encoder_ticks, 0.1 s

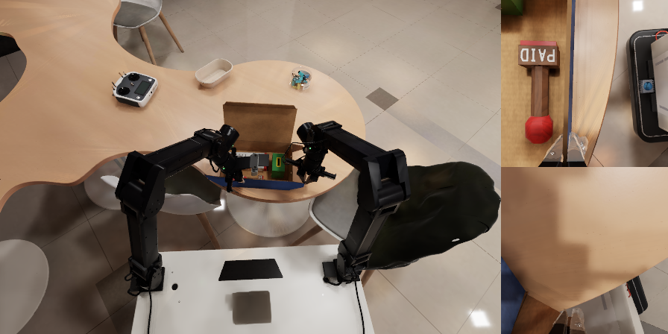R joints 15 102 72 -64 -5 43, 292 -207 56, -13 7 -99, -45 -89 0, 2. L joints -36 111 82 -47 22 60, 310 19 57, -7 -42 -90, -99 12 2, 2. Camera -145 12 875, 53 -3 -85, -5 -100 1
2223,3209,2869,1324,1990,2534,2,1643,3310,2979,1516,2295,2734,2

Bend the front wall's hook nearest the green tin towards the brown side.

2237,3222,2885,1310,2006,2410,0,1643,3317,2987,1504,2301,2729,0
